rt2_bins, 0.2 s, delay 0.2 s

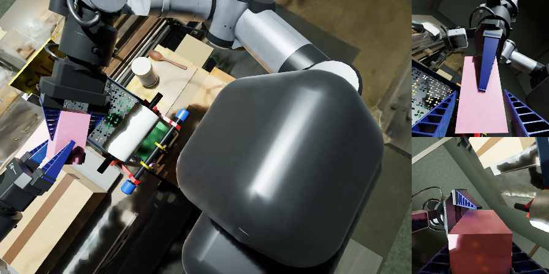R 403 90 464, -7 89 -44, -56 -40 -73, 54. L 406 101 466, -3 -99 -12, -78 -5 62, 76. Camera 113 25 950, 10 -16 -98, -86 -51 0

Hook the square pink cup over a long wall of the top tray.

0 128 128 128 127 128 128 223 128 129 129 128 128 128 221
